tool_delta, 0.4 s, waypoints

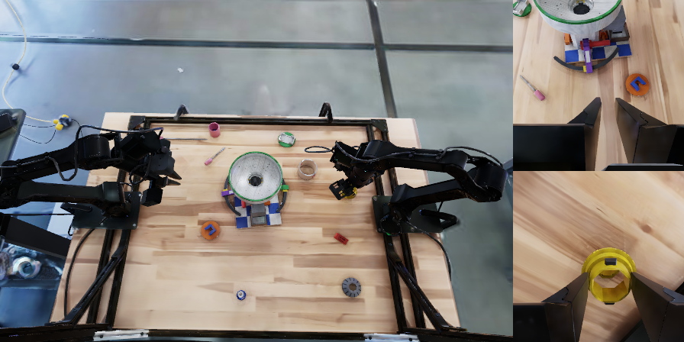R 326 968 386, 0 100 -1, 86 0 51, 37. L -226 824 352, 60 80 -1, -2 1 -100, 13. Camera 1024, 1 91 42, 100 -1 0

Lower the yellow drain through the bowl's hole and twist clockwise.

R501500490500500500463 L507499502500504494533
